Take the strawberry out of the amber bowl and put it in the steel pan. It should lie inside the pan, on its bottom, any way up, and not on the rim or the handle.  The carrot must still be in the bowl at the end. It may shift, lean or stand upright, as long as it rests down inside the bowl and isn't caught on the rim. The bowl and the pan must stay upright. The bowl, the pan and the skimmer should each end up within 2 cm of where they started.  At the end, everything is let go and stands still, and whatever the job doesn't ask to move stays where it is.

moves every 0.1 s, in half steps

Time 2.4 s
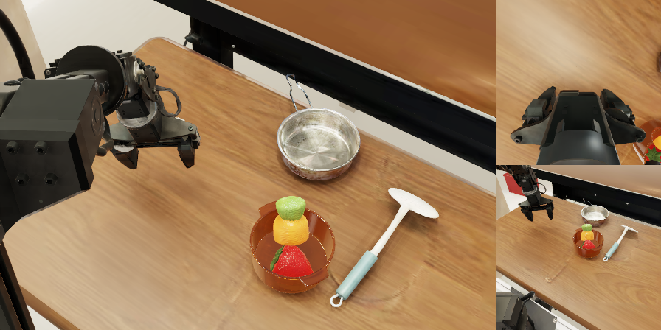C551 R475637356512597523401511505056

R515488489496500502489
R534468481496500502489
R548464470494502505494
R557460463494504505500
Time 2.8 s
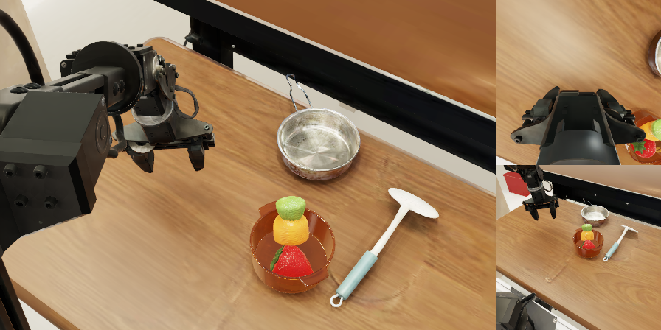C551 R481633352510598518400509502046

R559464461494506505500
R559472459492504505500
R563478458491504507500
R562482456491506507500
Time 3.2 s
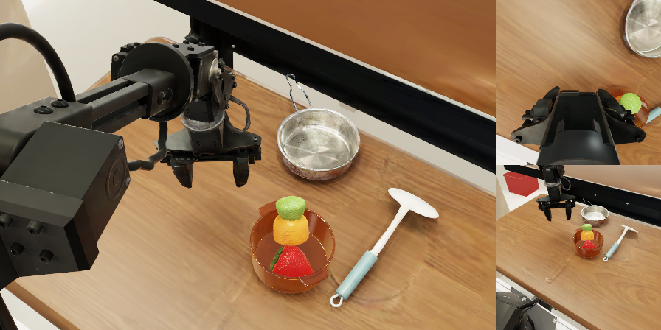C551 R492629343506599509400506503046

R564486456490506505500
R561488458492504505500
R553488463494504505500
R540490476
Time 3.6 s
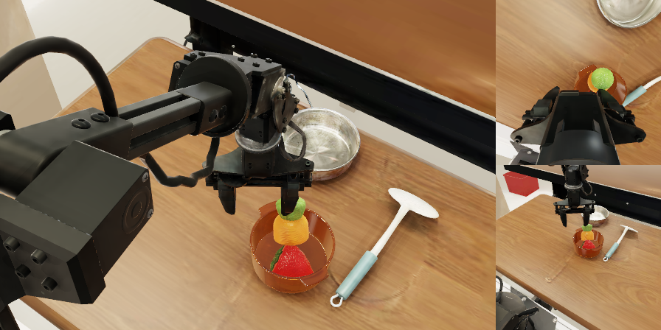C551 R502629334502600501400502504046

R532492481498502502500
R530494481
R529494485500502500500
R523494488
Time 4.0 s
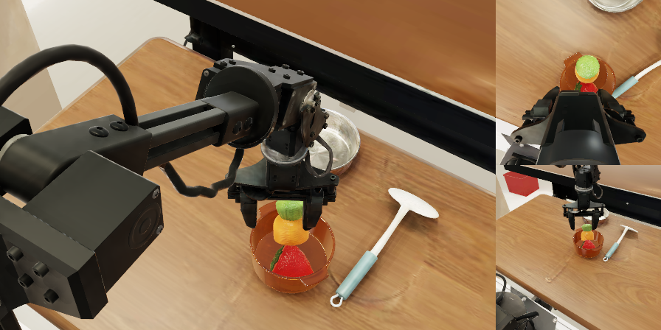C551 R507628330501600499400501505046

R515494493500500500500
R512498497
R508504499
R510508497
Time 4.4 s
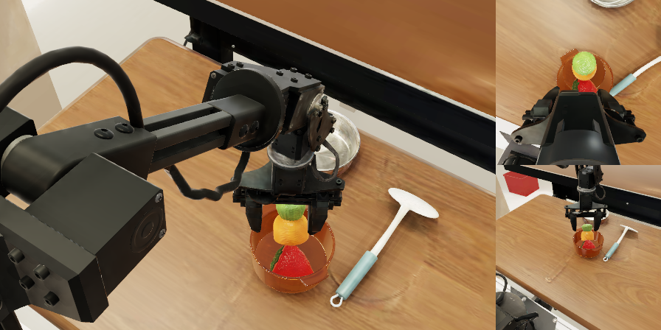C551 R507629330500600498400500505046

R508510495
R510510499
R506506497
R506500499
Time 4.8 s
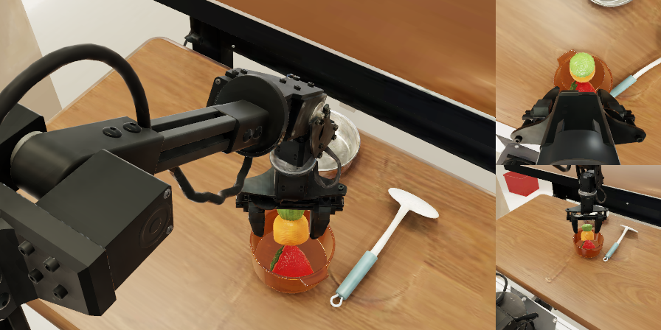C551 R508630329501600498400501505046

R506496499
R506496501
R506498501
R506496499
R504498500
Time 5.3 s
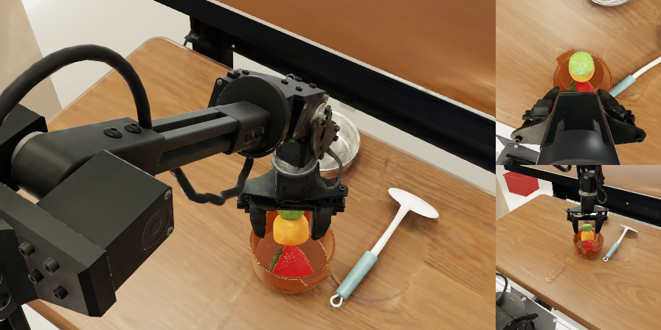C551 R508630329501600498400501505046

hold
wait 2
R504520500502502498500
R508540499
R504546496
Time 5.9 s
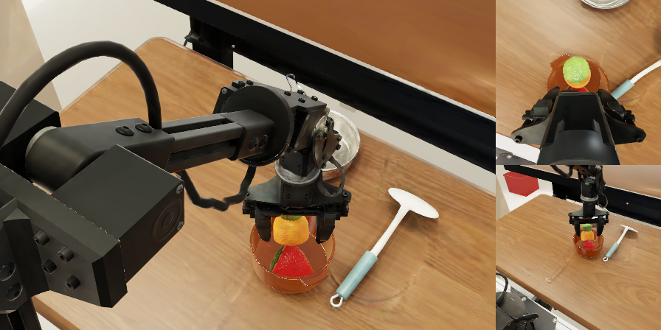C551 R510633330503600501400503506046

R500544496
R498538496498502502500
R496534496
R495518488502502502495
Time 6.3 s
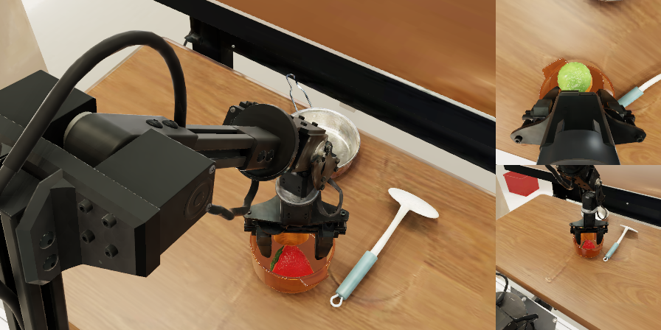C551 R510641330503600501400503506046

R496502480502502500495
R499496486502502500460
R500496498502500500460
R498498498500500500462
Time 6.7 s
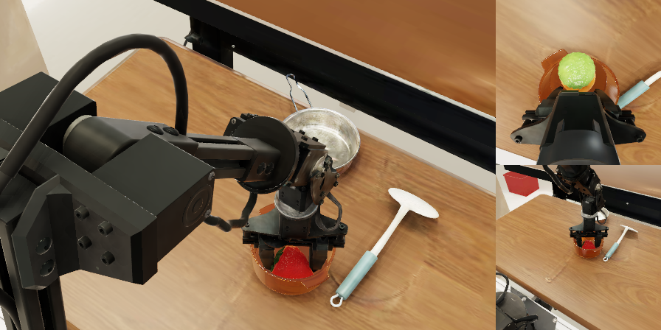C551 R510642327502600501400502507038

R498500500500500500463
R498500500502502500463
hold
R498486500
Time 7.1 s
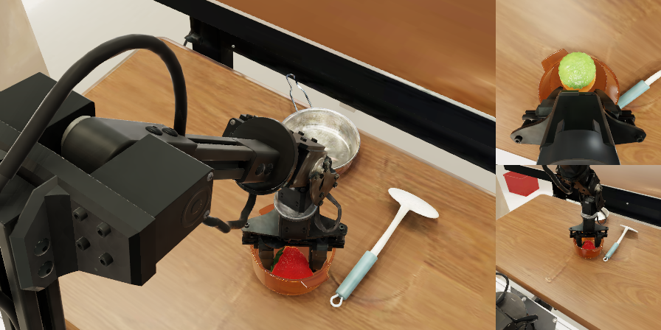C551 R510642327502600501400502507038

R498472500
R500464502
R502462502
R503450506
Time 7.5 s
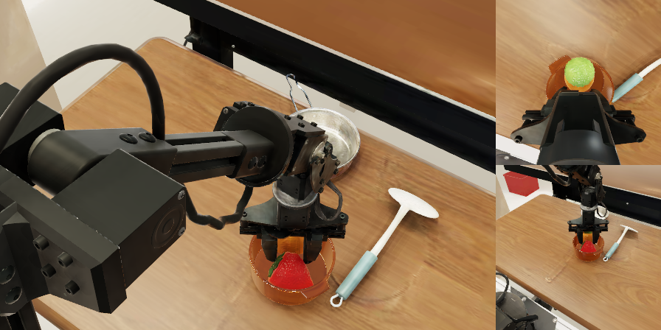C551 R509637326502600501400502507028

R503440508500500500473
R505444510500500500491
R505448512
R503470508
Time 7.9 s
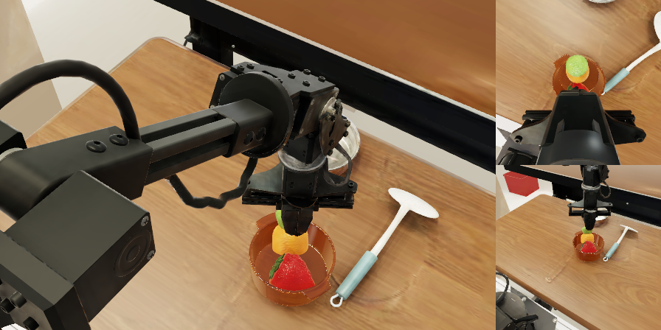C551 R510626328501600501400501506000

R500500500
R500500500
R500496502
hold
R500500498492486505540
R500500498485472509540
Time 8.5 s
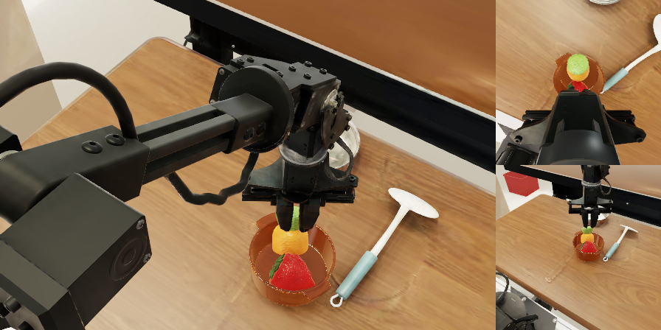C551 R509624327500600500400500504010

R504502500483470512537
R504506500483470512518
R502504498481470512506
R504504496481468512500
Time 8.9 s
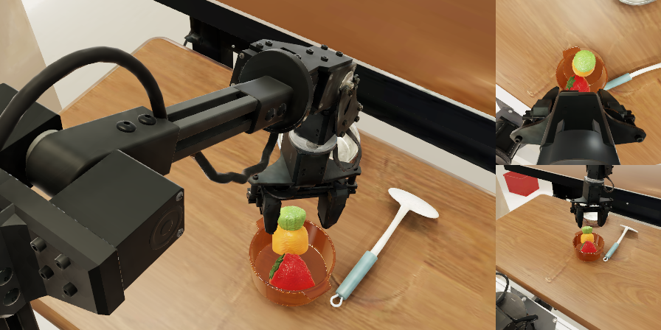C551 R510624327491599486403489480047

R504506498481468512500
R506504497481468510500
R504504498481468510500
R502504498481468512500
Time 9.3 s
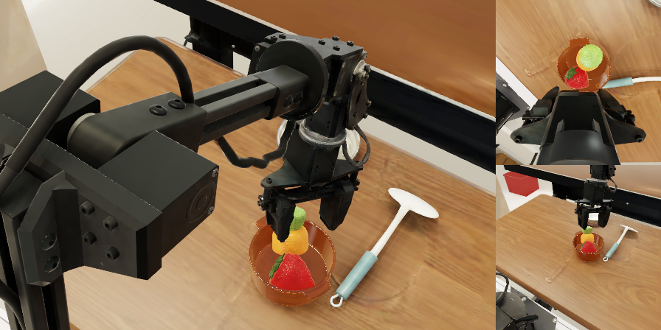C551 R511624325488595472411477461047

R500504500481466512500
R502504498481468510500
R501516494487478507500
R499526490492488505500
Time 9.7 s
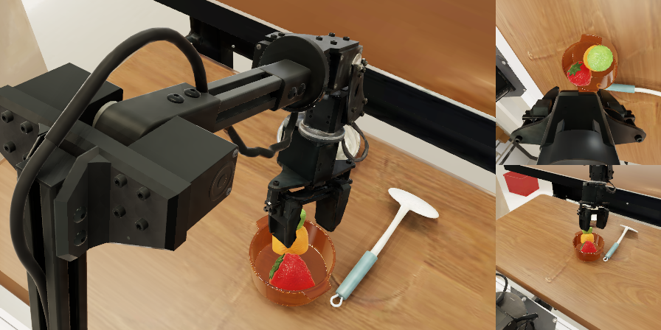C551 R511626324488591461421467449047

R499520490494492501500
R499518492496496500500
R499520492
R499518490
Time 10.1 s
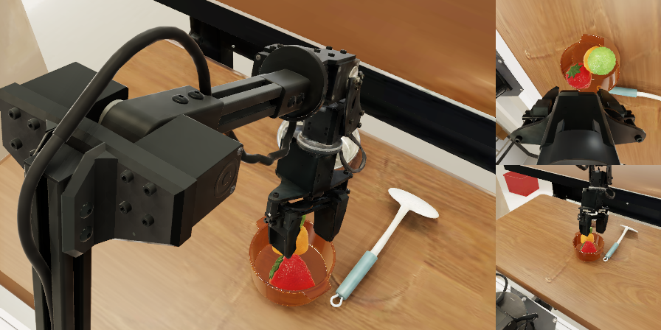C551 R511628323488591460422466447047

R499518490
R499518492
R497518492
R499514492
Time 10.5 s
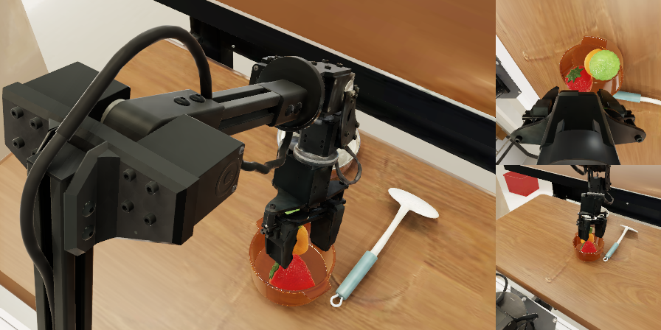C551 R510631322488591460422466447047

R499508494
R500506498
R502504498
R502504498
R502504498
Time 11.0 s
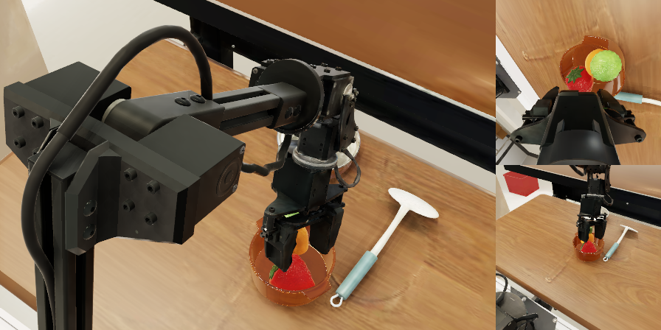C551 R510632322488590459422466447047

hold
hold
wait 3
R496510496
R493518495
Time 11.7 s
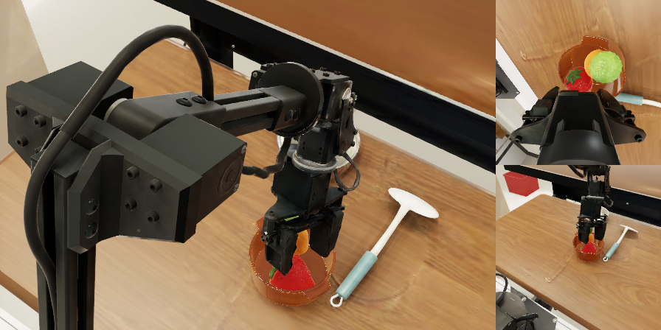C551 R510633321489590459423466447047

R493514495
R496510496
R496512496
R495514494500502498500
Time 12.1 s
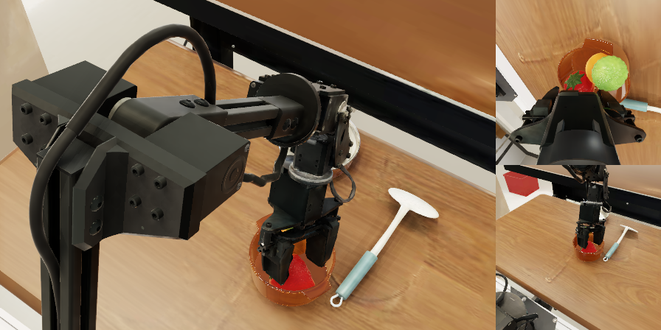C551 R510636320488590459423466446047

R496508496
R496506498
R496508498
R496508496
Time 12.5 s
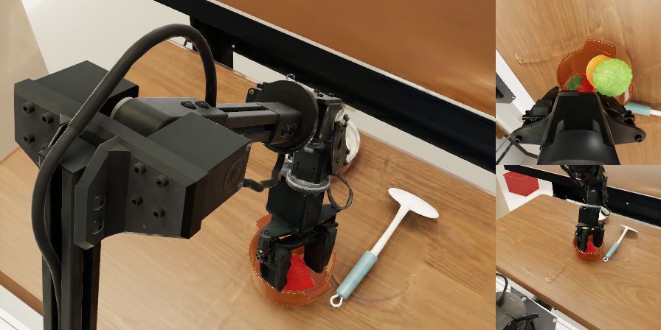C551 R509637320489591459423466446047

R496506498
R498502500500502498460
R498500500498502500460
R498500500498502500464
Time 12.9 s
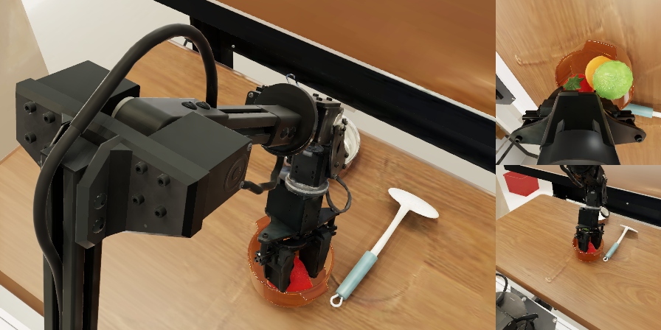C551 R509638319489590459423466447035

R498500500500502500466
R498500502500500498466
R498498502500500500466
hold
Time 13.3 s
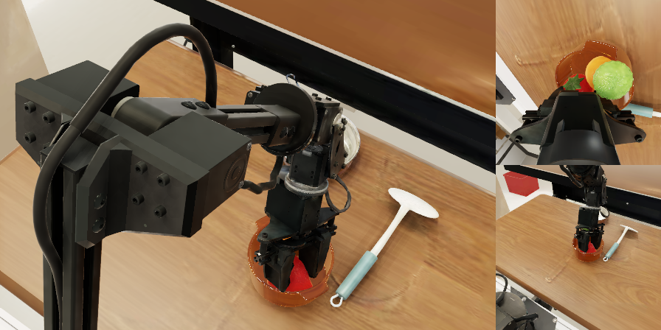C551 R509638319489590459422466447035

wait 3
R498488500
R500474500
R500460502
R500450504
R505442510
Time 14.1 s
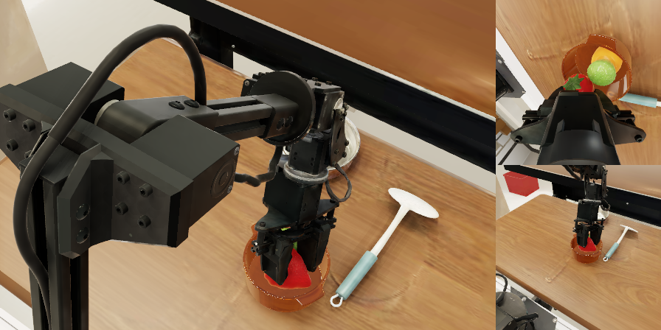C551 R508632319487589456422464449035

R505438510
R503462506
R502484504
R502494502
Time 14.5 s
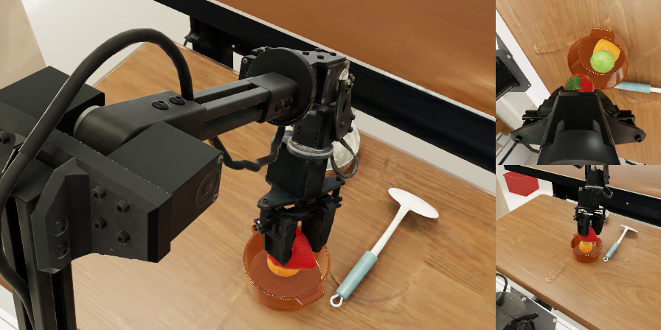C551 R509626320488590457422465448035

R502496502
R502496500
R500496500
R500496500
hold
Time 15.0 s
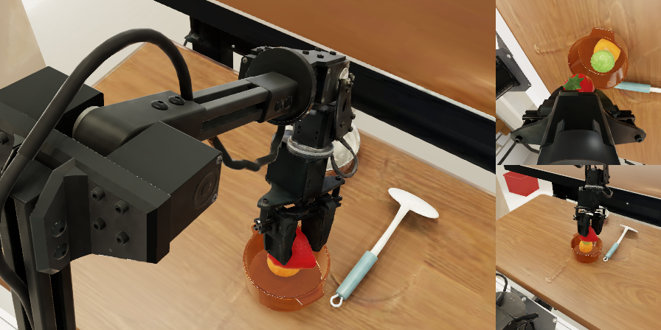C551 R509626320488590457422465448035

hold
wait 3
R506500520506504497490
R510500539510506495490
R513500559516508495490
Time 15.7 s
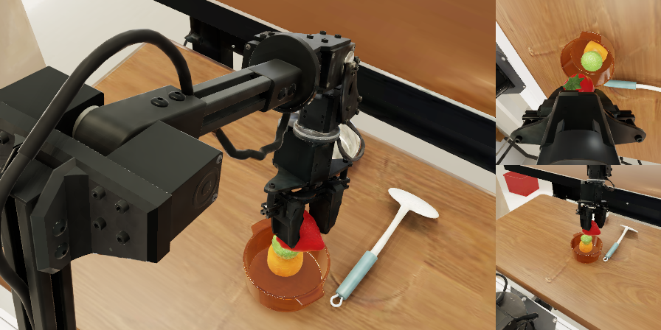C551 R511624325491592463421471447035

R512506571518510494490
R512506563516510495490
R512508563516510495490
R514506571519510492490
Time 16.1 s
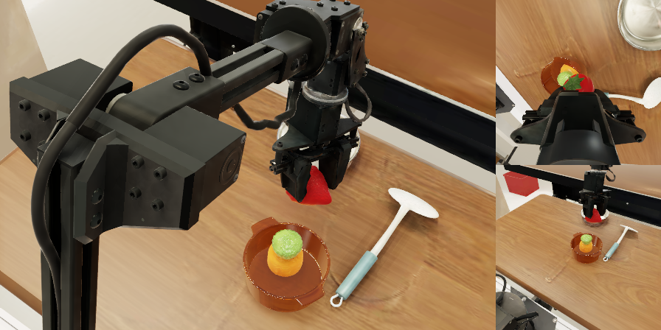C551 R514624338493596475416480450035

R512506567518508494490
R510508565518508494490
R514512571520510494490
R512512563516510495490
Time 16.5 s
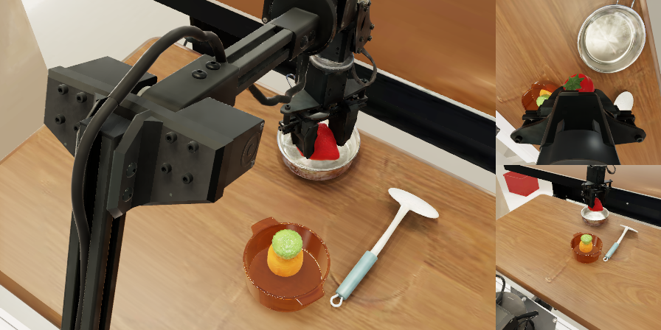C551 R517624351497599488412491453035

R509520553514508497490
R506526546512506497490
R503526538510506497490
R501524530506504499490
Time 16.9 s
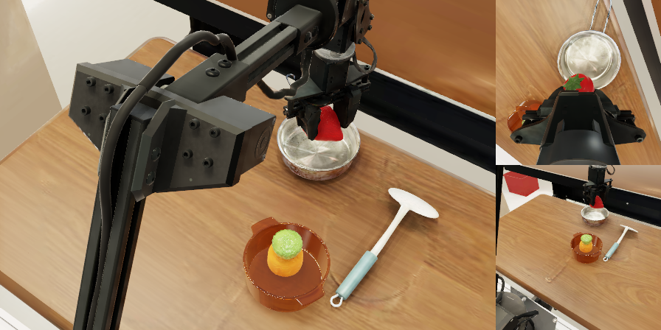C551 R519627359499600495410497456035

R500516524506504499490
R500516518506504499490
R499518516
R499520514
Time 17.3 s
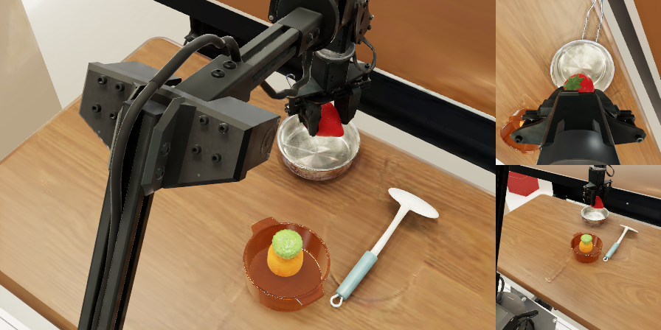C551 R520629362500600498410499457035

R499520514502504500490
R499518514
R497518512504502500490
R497516508
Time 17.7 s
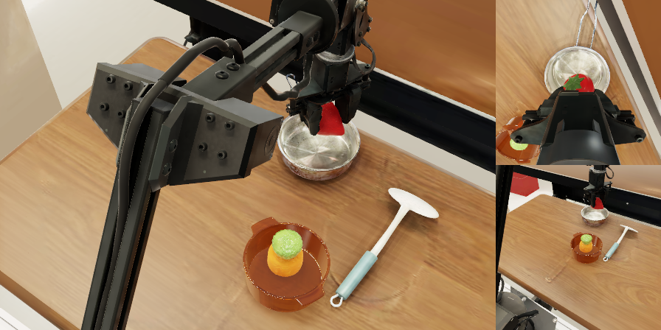C551 R521631364502600501409502458035

R494510505
R496510502
R496510502
R496510502
R494510503
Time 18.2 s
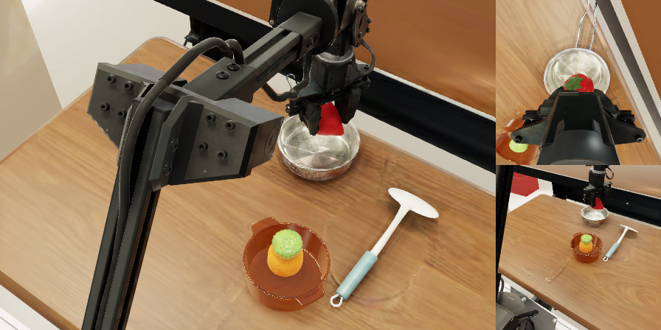C551 R521632365501600501409501458035

R496508500
R498502502
R498500502
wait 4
R502514496
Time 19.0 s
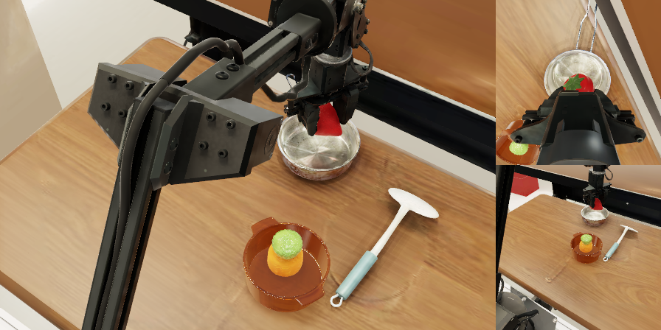C551 R521633365501600502409502458035

R501528494498500502490
R499534492
R501538490496500500490
R499532492
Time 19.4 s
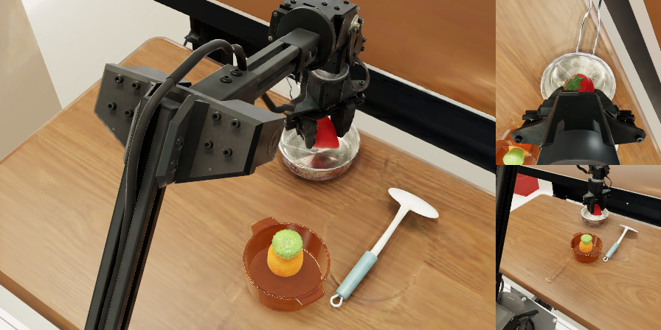C551 R520638365501600501409501459035

R501524494
R502516496498498500514
R502506498498498500512
R502502498498498500510
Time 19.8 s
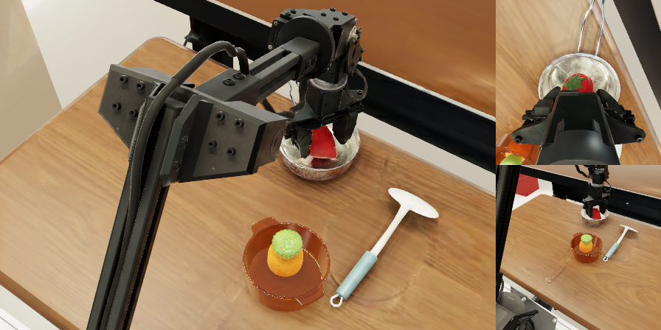C551 R520641364500600500409500459045

hold
hold
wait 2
R502480500
R500462500
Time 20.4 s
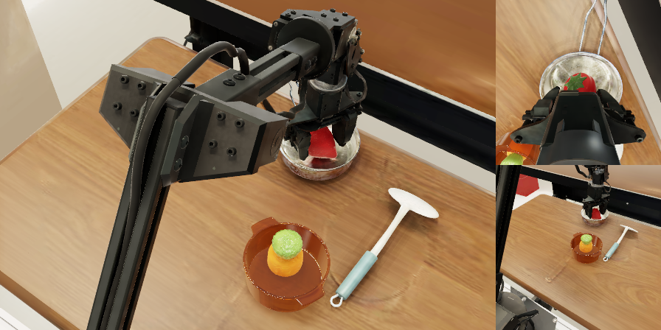C551 R520641364499600498409499459046

R499444494
R499432492
R499432484
R494442478
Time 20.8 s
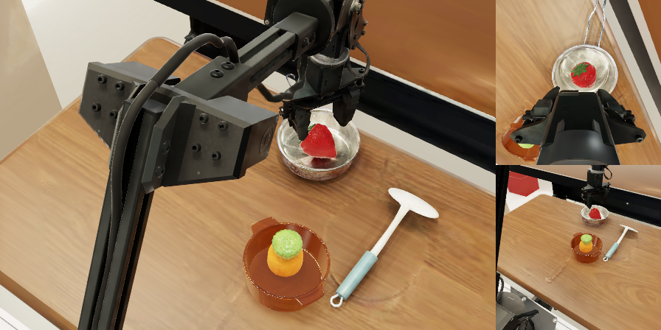C551 R519630362499600500409499459046

R495464486
R499486492
R498498496
R498500496
R500500496
R498500496
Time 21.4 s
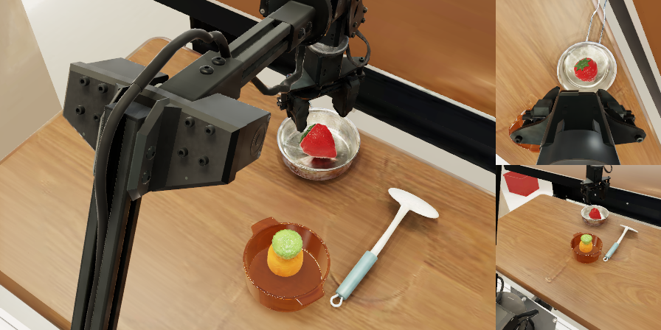C551 R518626362500600500409500458046

hold
hold
hold
hold
hold
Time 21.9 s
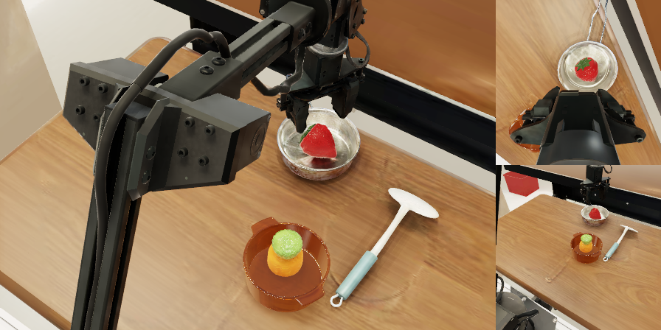C551 R518626361500600500409500458046

R494500476506510499462
R486502453510520499462
R485498439514528499476
R484496435516532501495
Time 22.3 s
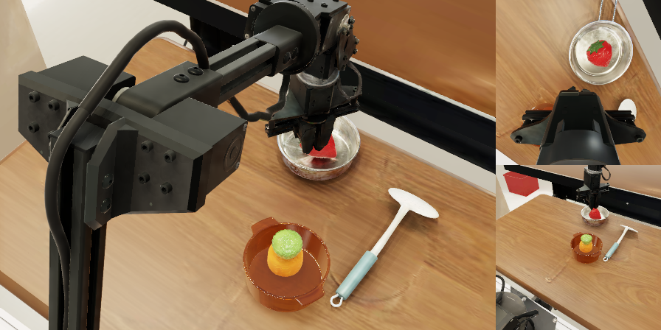C551 R515627351501600505405502469007

R487498449512524501500
R487500449512524501500
R485502441516530501500
R488498451512524501500
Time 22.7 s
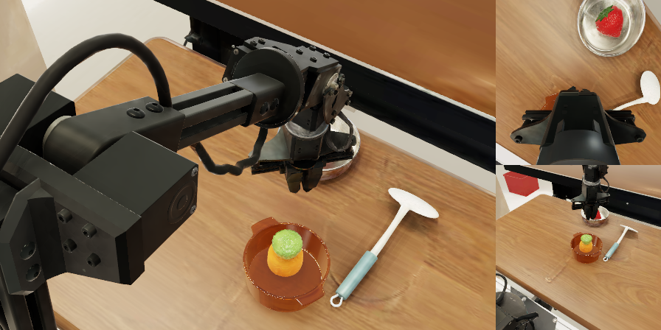C551 R511628340501599513401503485007

R489498449512524501500
R485500441516530499500
R489500449512526499500
R488498451512526501500
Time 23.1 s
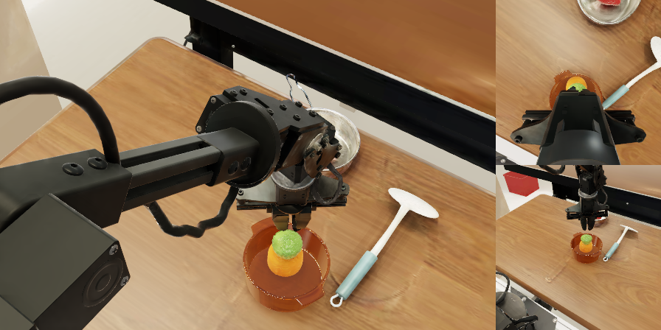C551 R508628329504598520400504501007

R485500441516530501500
R489502449512524499500
R492506457510522499500
R490512461510520499500
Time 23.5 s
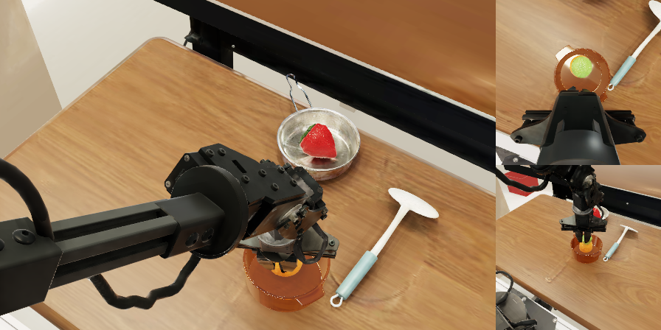C551 R505629319508596527402503517007

R490512461510518499500
R493510468510516499500
R496510476506512499500
R499510484504510500500
